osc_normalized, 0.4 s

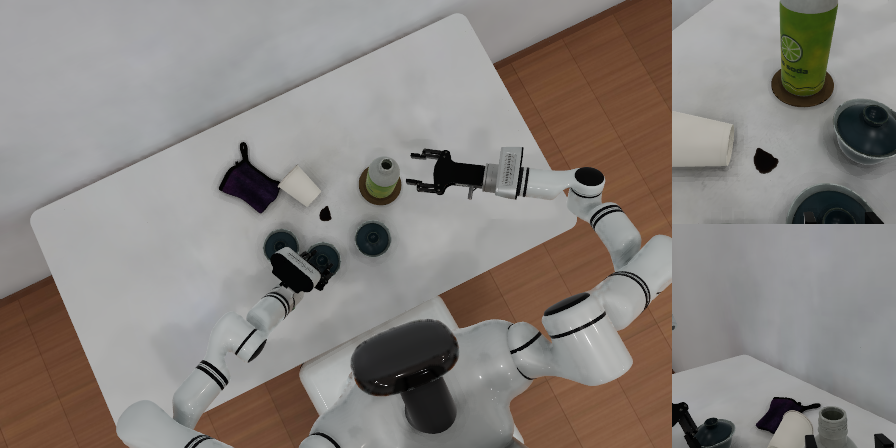R 358 -223 208, 60 76 -25, 79 -62 0, 49. L 291 37 84, 24 -56 -79, -92 -40 0, 41. Camera 180 49 1402, 13 -6 -99, -46 -89 0

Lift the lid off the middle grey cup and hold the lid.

[0.000, 0.000, 0.000, 0.000, 0.000, 0.000, -0.61, 0.006, -0.016, -0.017, 0.002, 0.005, 0.007, -0.04]
